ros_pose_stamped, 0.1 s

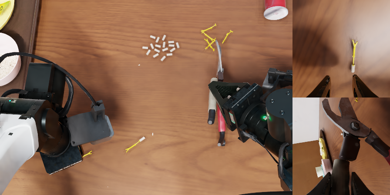R 309 -34 86, 66 65 -37, -29 -23 -93, 20. L 202 243 44, 9 1 -100, -90 -43 -9, 23. Camera -8 -1 868, 36 11 -93, 6 -99 -10
right_pose: {position: {x: 0.3093, y: -0.0345, z: 0.0857}, orientation: {x: -0.758, y: 0.333, z: -0.205, w: 0.521}}
right_gripper: {position: 0.0200}
left_pose: {position: {x: 0.2024, y: 0.2429, z: 0.0438}, orientation: {x: -0.844, y: 0.534, z: -0.037, w: 0.028}}
left_gripper: {position: 0.0226}

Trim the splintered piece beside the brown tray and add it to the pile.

right_pose: {position: {x: 0.3094, y: -0.0344, z: 0.0858}, orientation: {x: -0.758, y: 0.333, z: -0.205, w: 0.522}}
right_gripper: {position: 0.0000}
left_pose: {position: {x: 0.2040, y: 0.2440, z: 0.0390}, orientation: {x: -0.836, y: 0.545, z: -0.051, w: 0.033}}
left_gripper: {position: 0.0225}
